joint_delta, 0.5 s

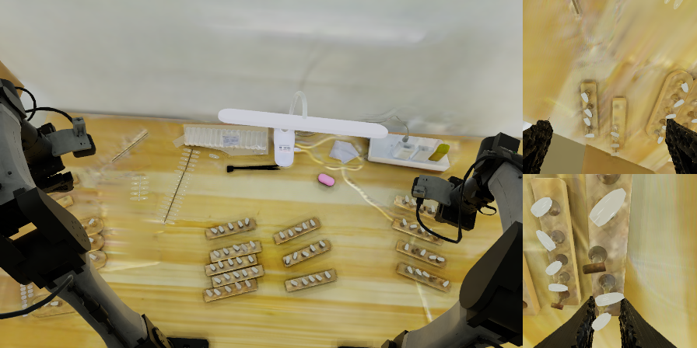R joints -24 110 78 -59 0 -95, 316 -371 45, -2 2 -100, 94 -34 -2, 21. L joints 34 127 120 -82 0 93, 354 471 109, 0 -1 -100, -86 -50 0, 93. Camera 52 34 854, 39 1 -92, 5 -100 1

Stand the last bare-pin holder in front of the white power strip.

R497530475559497497490 L500500500500500500501
